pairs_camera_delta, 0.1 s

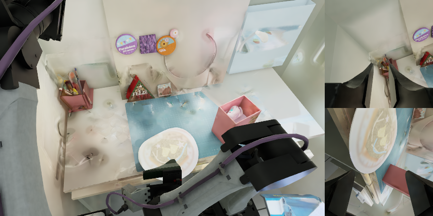R 27 202 647, -15 -32 93, -3 -94 -33, 86. L -225 -192 430, -7 -68 73, 92 25 32, 26. Camera 702, -1 -62 -79

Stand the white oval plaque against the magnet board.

R: position x=+11 y=-10 z=+1 rotation rx=+4.9 ry=+2.4 rz=-3.4 grip=+1 | L: rotation rx=+0.1 ry=+0.0 rz=+0.0 grip=+1
